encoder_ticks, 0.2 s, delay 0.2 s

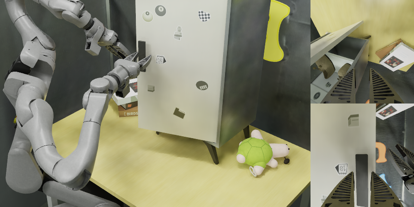R joints -28 -58 -21 -151 -79 33 20, 419 124 515, 46 89 -1, -89 46 2, 50. L joints -152 33 165 -155 -44 16 -58, 342 268 441, 62 25 -74, -68 64 -36, 39. Camera 441 -1708 1419, 1 85 -53, 100 -2 0
1731,1393,1804,334,1154,2421,2271,50,323,2428,3926,287,1544,2230,1388,39

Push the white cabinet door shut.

1791,1463,1726,349,1124,2438,2335,50,324,2430,3928,287,1550,2229,1390,40
